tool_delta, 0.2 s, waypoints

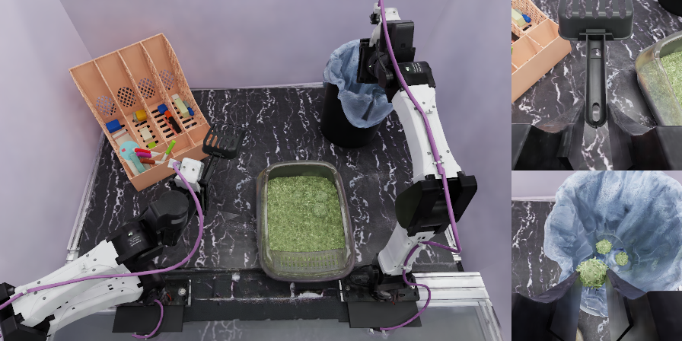R 272 613 671, -1 51 86, 100 0 1, 27. L -150 732 398, 29 27 92, 95 2 -30, 21. Camera 952, -2 86 51, 100 2 0

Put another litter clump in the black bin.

R542528550500507500473 L500500500500500500479
